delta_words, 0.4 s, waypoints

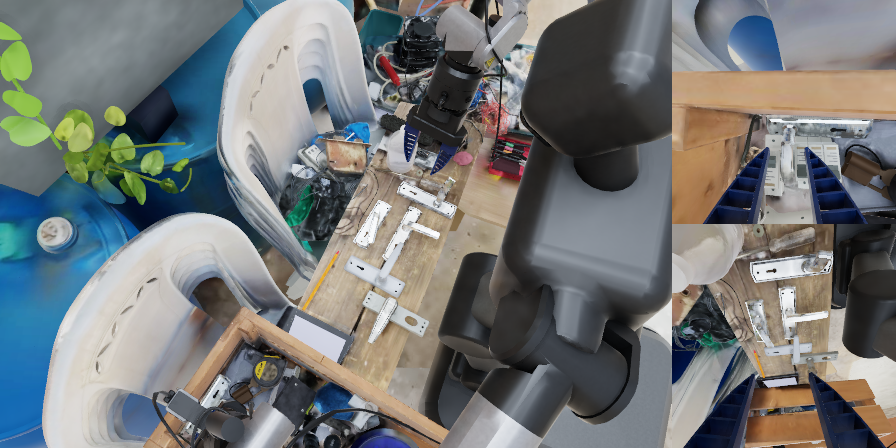R 177 1084 584, -20 91 -36, 83 -3 -55, 53. L -243 1175 72, -44 88 18, 49 7 87, 35. Camera 1295, 0 92 38, 100 0 0

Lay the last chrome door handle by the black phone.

R right 0 tipaway 0 open 1 L left 12 down 23 away 5 cw 1 open 1
